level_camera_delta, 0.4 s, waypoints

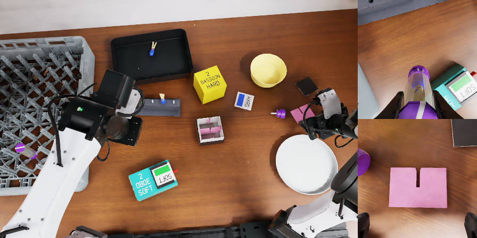R 411 873 338, -25 84 49, 90 2 43, 84. L -141 707 245, 6 97 25, 96 1 -27, 26. Camera 915, -1 93 36, 100 1 0

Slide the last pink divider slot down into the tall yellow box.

R492529516500500500499 L500500500500500500474
